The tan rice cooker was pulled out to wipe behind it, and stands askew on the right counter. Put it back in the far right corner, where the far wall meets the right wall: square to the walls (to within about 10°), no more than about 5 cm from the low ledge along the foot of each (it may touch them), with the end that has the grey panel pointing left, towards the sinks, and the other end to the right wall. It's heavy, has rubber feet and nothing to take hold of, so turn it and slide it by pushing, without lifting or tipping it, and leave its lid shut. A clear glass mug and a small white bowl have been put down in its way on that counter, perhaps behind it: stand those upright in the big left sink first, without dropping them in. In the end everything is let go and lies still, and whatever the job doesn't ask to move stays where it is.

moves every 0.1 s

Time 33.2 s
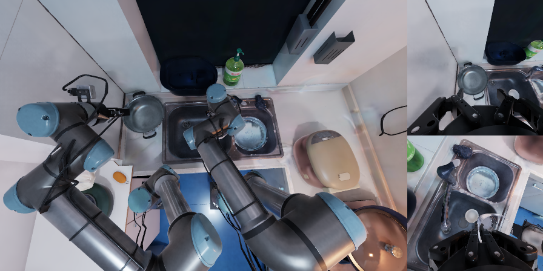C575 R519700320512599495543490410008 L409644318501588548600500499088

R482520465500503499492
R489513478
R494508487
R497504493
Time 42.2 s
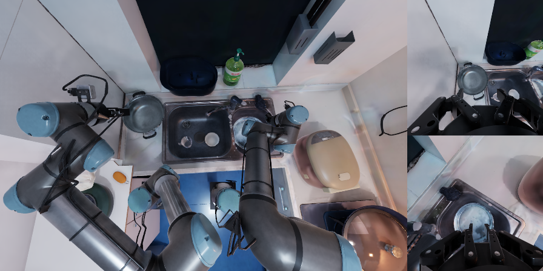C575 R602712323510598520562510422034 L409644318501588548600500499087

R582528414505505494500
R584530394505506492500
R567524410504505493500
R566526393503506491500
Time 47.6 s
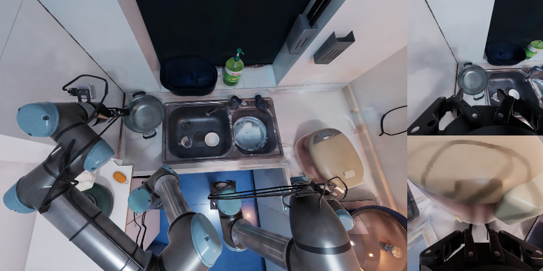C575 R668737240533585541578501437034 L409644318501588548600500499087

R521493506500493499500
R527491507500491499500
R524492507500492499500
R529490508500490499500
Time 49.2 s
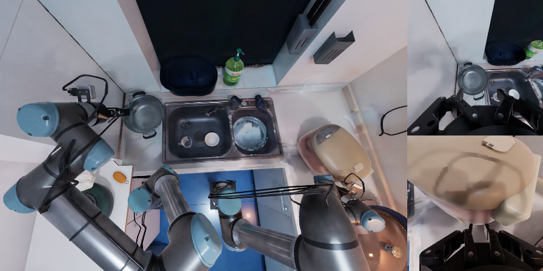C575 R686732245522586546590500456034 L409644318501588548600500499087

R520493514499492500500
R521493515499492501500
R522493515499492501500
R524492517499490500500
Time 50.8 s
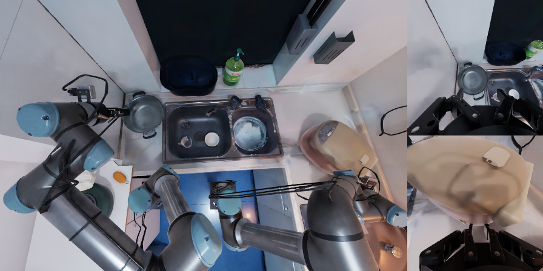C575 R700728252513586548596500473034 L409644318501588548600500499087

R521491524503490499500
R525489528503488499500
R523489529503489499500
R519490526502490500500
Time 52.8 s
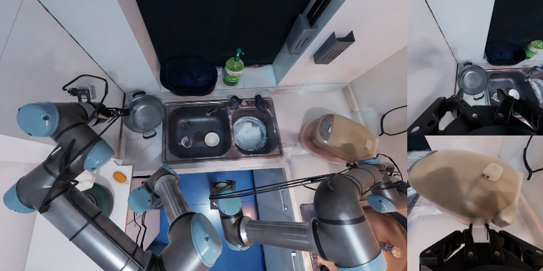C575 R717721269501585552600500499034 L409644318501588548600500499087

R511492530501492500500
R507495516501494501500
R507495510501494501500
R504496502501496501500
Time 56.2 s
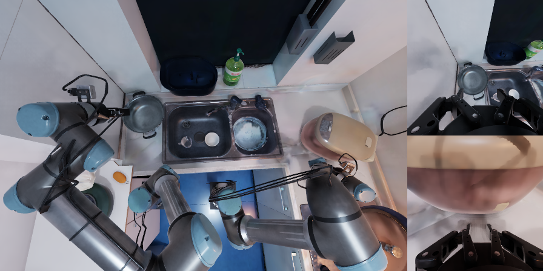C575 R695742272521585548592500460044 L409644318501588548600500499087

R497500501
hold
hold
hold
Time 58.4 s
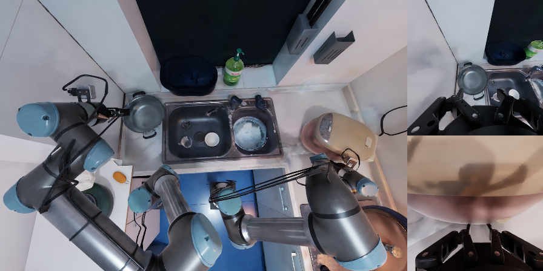C575 R698740278521585549592500460044 L409644318501588548600500499087

R507492509500498500500
R507490511
R511490513500496499500
R514490515500494499500
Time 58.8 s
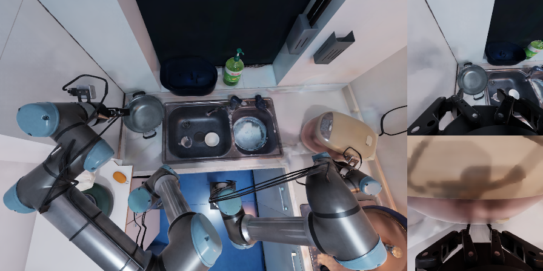C575 R699739280520585548592500461044 L409644318501588548600500499087

R513493513501494499500
R514494515501494499500
R515494516501493500500
R516494518501493500500
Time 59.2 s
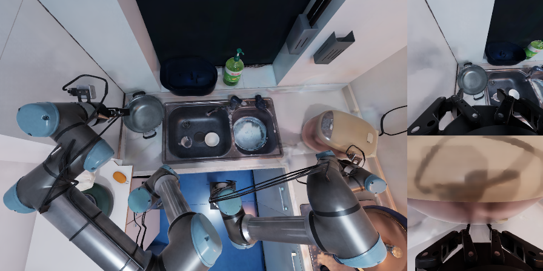C575 R703737282518585549594500466045 L409644318501588548600500499087

R513495515501494500500
R516494518500493500500
R520492522500491500500
R522491525501490500500
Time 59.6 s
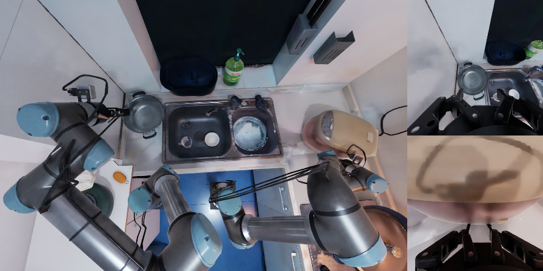C575 R704737283517585550595500468045 L409644318501588548600500499087

R522491525501490500500
R520491526501491500500
R517492523501492500500
R516493522501492500500
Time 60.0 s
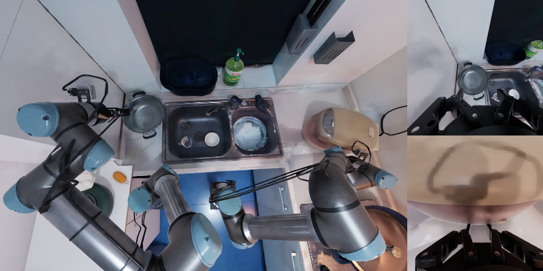C575 R709735288513585551597500475045 L409644318501588548600500499087

R512494519501494500500
R512494519501494500500
R513494522500493500500
R517492526500491500500
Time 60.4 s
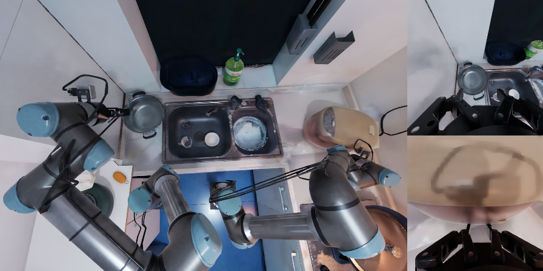C575 R711734291511585551598501478045 L409644318501588548600500499087

R514493525501492499500
R512493524501493499500
R514492527501492499500
R514492529501492500500
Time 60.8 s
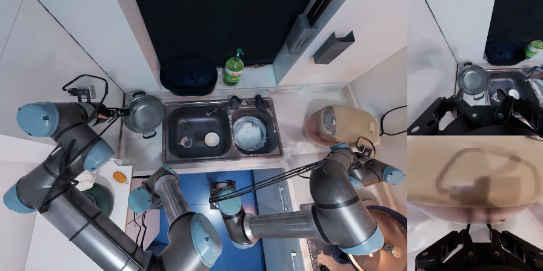C575 R714733293509585551598500481045 L409644318501588548600500499087

R513493529501492500500
R514492532501492500500
R517490537501490500500
R515490538501490500500
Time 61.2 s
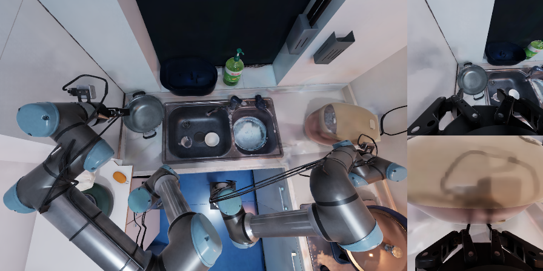C575 R715733296508585552599500485045 L409644318501588548600500499087

R513492532501492500500
R515491537501491500500
R512491538502491500500
R510492533501492500500
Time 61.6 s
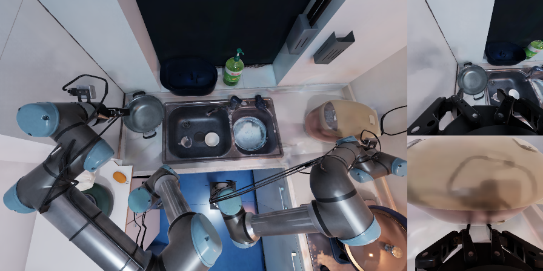C575 R719731302505585552600500490045 L409644318501588548600500499087

R500500500500500500500
hold
R498501497
R498501496
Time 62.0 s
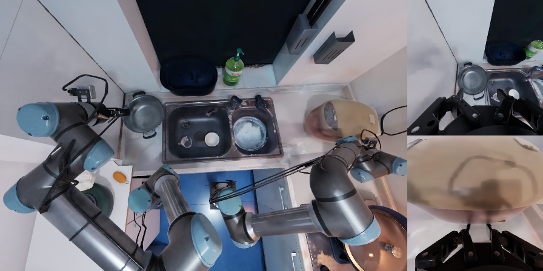C575 R718731303504585552600501491045 L409644318501588548600500499087

R500500497
R501500498
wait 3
R500506498
R501512498
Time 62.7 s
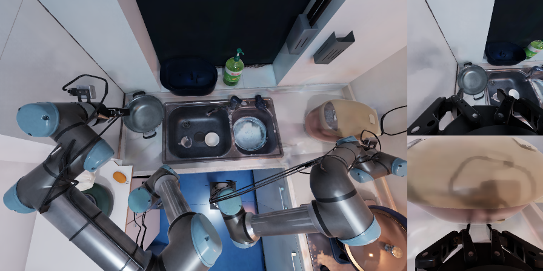C575 R719731302505585552600500490045 L409644318501588548600500499087

R500519498
R500525498
R500528498
R500525498
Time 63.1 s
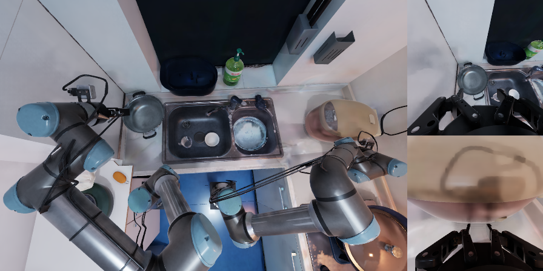C575 R719735302505585552599500490045 L409644318501588548600500499087

R500517501
R501509503
R501503506
R502498508500499501500
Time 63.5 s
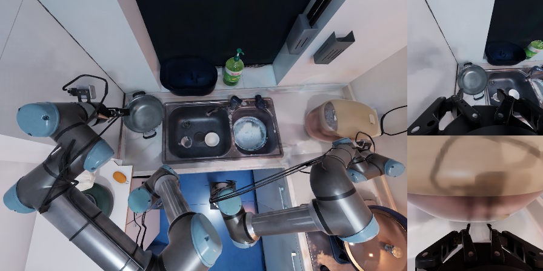C575 R719738302505585552599500490045 L409644318501588548600500499087

R503495509
R502495510500498501500
R502495510
R502494511
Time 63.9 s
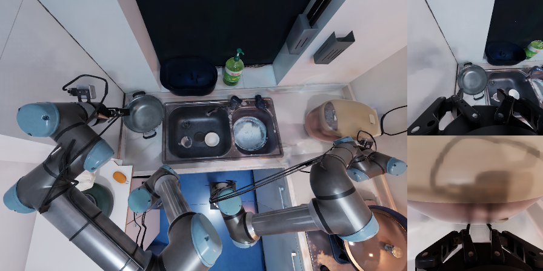C575 R720737303504585552600501490045 L409644318501588548600500499087

R505492515500496500500
R507491520501495500500
R506492518501495500500
R507493520501494500500
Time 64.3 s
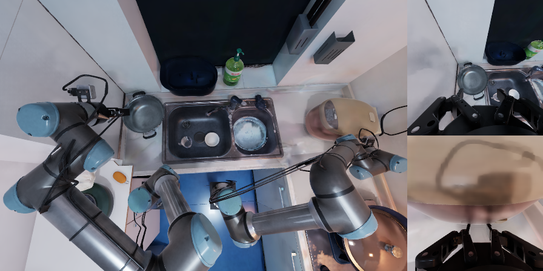C575 R721735306503585552600501493045 L409644318501588548600500499087

R506494522501494500500
R507494525501494500500
R507494527501493500500
R505496524501494500500
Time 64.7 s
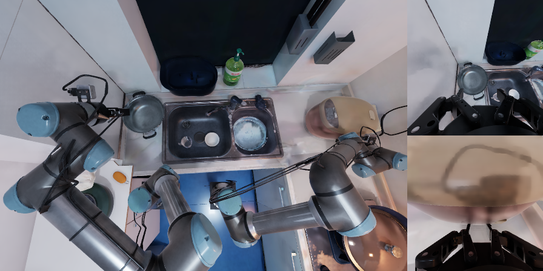C575 R723734309501585552600501496045 L409644318501588548600500499087

R506495529501493500500
R505493532501493500500
R507492538501492500500
R506490540501492500500
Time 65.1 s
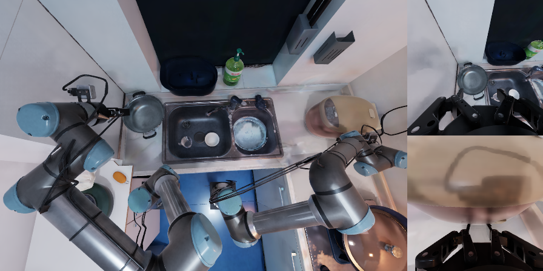C575 R724734311500586552600501499045 L409644318501588548600500499087

R505491538501492499500
R503491537501493499500
R501493531501494500500
R500494530501495500500
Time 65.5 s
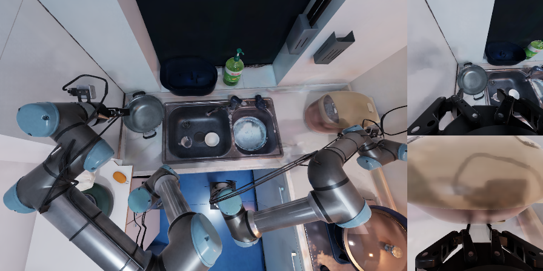C575 R726732319497585552600500504045 L409644318501588548600500499087

R499495530501495500500
R498496528501496500500
R498494533501495500500
R500500500500500500500
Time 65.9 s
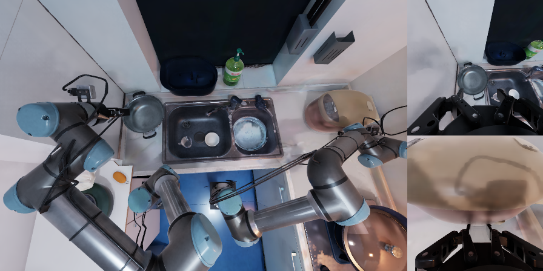C575 R726731321497585552600500506045 L409644318501588548600500499087

R500500500
hold
R501498501
R500498501
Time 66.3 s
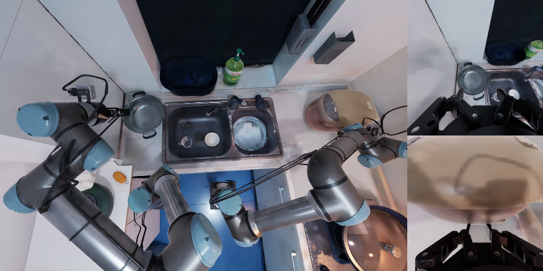C575 R726731321497585552600500505045 L409644318501588548600500499087

R500498502
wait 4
R500505499
R501512498
R501518497
R501523496
R500528495501500501500
R500529494
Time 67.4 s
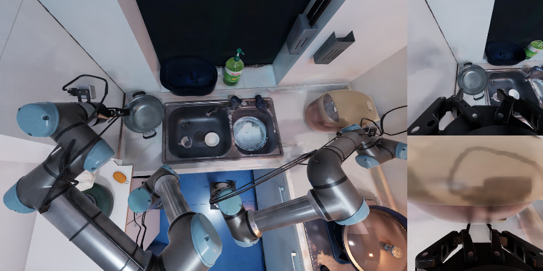C575 R727735320497585552600500505045 L409644318501588548600500499087

R500525495
R500518499
R500510502
R500504505
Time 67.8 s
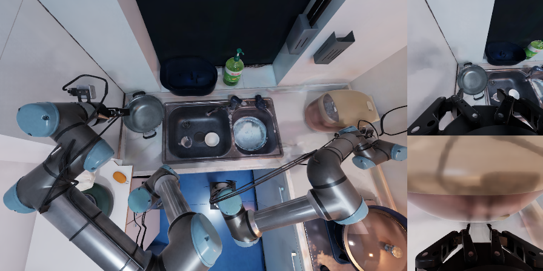C575 R727738320497585553600500505045 L409644318501588548600500499087

R500500507
R500497509
R499497510
R499497510500499500500
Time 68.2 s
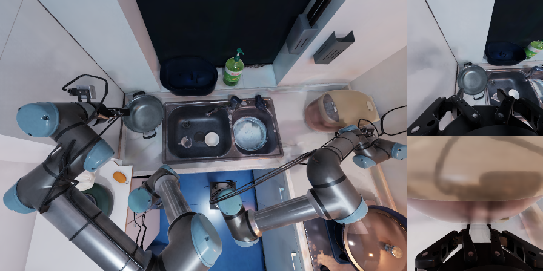C575 R727738321497585553600500505045 L409644318501588548600500499087

R499495511
R500493517500497500500
R500493521500497500500
R500495519500497500500
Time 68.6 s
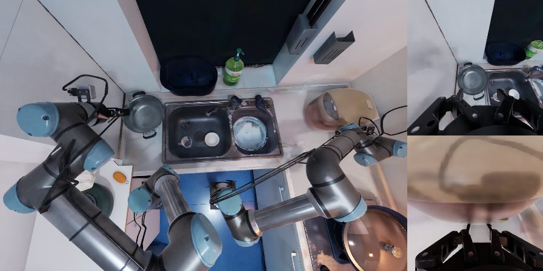C575 R727736324497585552600500506045 L409644318501588548600500499087

R500495521501497500500
R499495522501496500500
R499497520501497500500
R498497522501496500500
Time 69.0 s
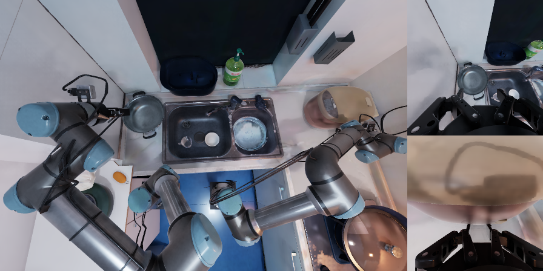C575 R728735328496585552600500508045 L409644318501588548600500499087

R498496523501496500500
R498497520500497500500
R497496524500497500500
R496495527501496500500
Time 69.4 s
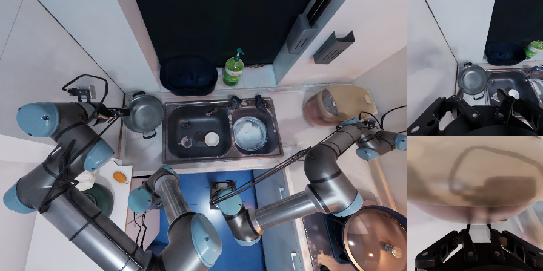C575 R728734331495585552600500510045 L409644318501588548600500499087

R496497522
R496497523
R495496524
R496498520
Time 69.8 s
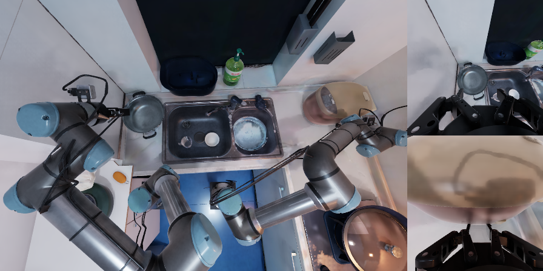C575 R728733336494585552599499512045 L409644318501588548600500499087

R496498518500498501500
R496498515
R497499509
R497499502
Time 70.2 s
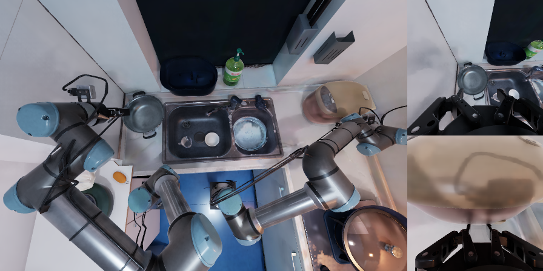C575 R728732337494585552599500512044 L409644318501588548600500499087

R498500496
R498501495
R501484479501499500528
R503468463501499500528
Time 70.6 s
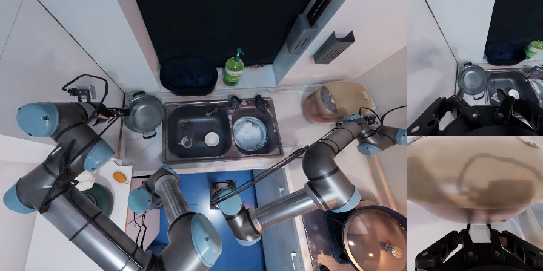C575 R727731336493585552599500513045 L409644318501588548600500499087

R506450452500500500540
R506438447500500500540
R506429448500500501533
R506423450500500501519
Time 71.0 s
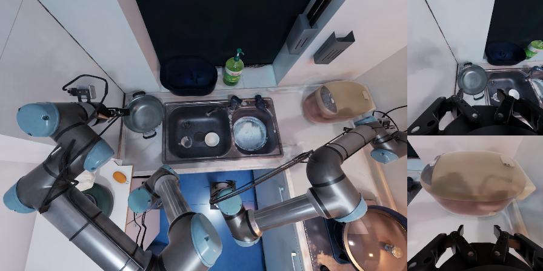C575 R729718324493585552599500513082 L409644318501588548600500499087

R504438463500500500508
R503457474
R501475485
R500488492
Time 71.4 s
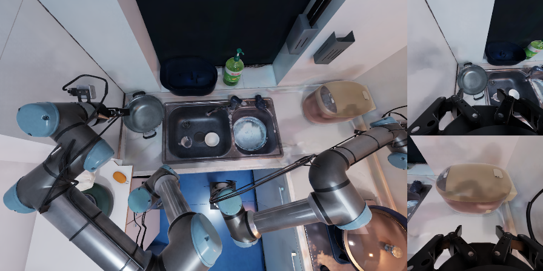C575 R730706318493585552599500513087 L409644318501588548600500499087

R500500500
R500500500
hold
hold
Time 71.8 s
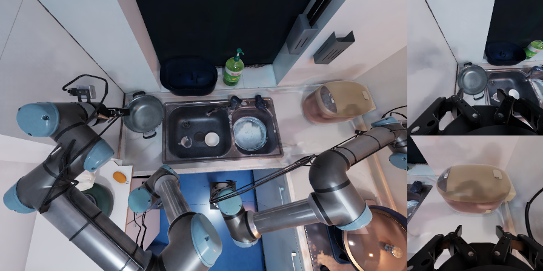C575 R730705317493585552599500513087 L409644318501588548600500499087

hold
hold
hold
hold
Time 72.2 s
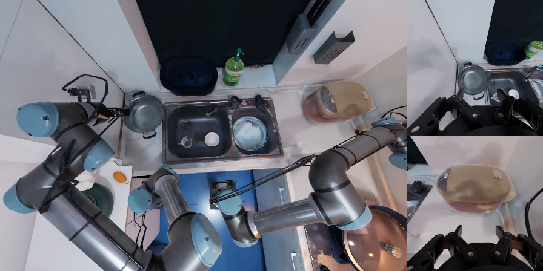C575 R730705317493585552599500513087 L409644318501588548600500499087

hold
hold
hold
hold
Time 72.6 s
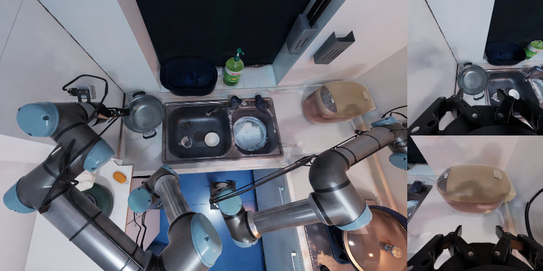C575 R730705317493585552599500513087 L409644318501588548600500499087

hold
hold
hold
hold
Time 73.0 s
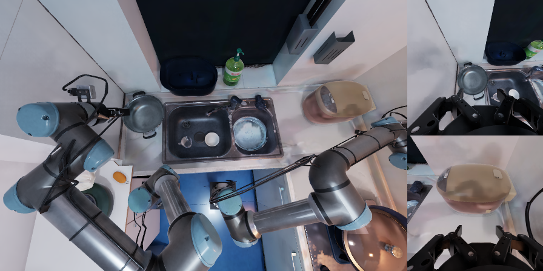C575 R730705317493585552599500513087 L409644318501588548600500499087

done
